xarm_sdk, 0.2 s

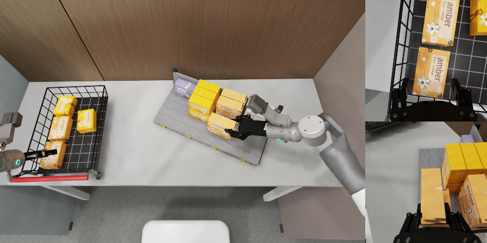R 483 -166 167, 36 74 -56, 90 -44 0, 34. L 397 492 136, 42 7 -91, 15 -99 0, 72. Camera 139 -25 879, 45 3 -89, 0 -100 -3
right.set_servo_cartesian([483.0, -166.4, 166.5, 179.8, -55.9, 64.3])
right.set_gripper_position(398)
left.set_servo_cartesian([397.1, 492.2, 136.5, -179.9, -25.1, 8.7])
left.set_gripper_position(841)

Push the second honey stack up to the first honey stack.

right.set_servo_cartesian([491.6, -170.0, 162.5, 179.7, -56.0, 64.4])
right.set_gripper_position(0)
left.set_servo_cartesian([401.0, 492.2, 127.9, -180.0, -25.2, 8.7])
left.set_gripper_position(850)
